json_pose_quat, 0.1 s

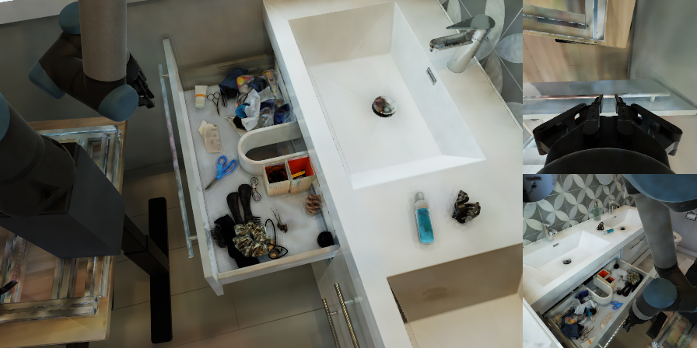R 128 333 -43, 23 4 -97, -14 99 1, 24. Camera 392 -331 787, 3 45 -89, 100 -6 0
{"arm": {"position": [0.128, 0.333, -0.043], "rotation": [0.116, -0.068, 0.991, 0.012], "gripper": 0.024}}

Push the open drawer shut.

{"arm": {"position": [0.128, 0.337, -0.099], "rotation": [0.121, -0.086, 0.989, 0.011]}}
